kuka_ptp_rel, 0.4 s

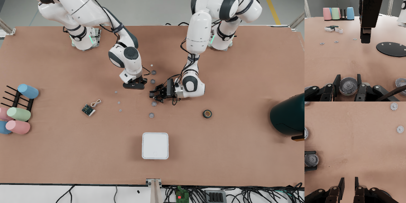R joints 32 25 16 -119 -12 144 60, 388 -90 69, 1 -2 -100, -6 -100 2, 23. L joints -60 50 25 -114 -125 106 153, 430 2 14, -4 -94 -34, -100 5 0, 35. Camera 855 22 1061, -33 -1 -94, -1 100 -1

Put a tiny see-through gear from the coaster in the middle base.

R: PTP_REL {A1 -0.54, A2 -6.71, A3 0.26, A4 -14.96, A5 1.48, A6 8.78, A7 -0.36}
R: GRIP(23.6)
L: GRIP(0.2)
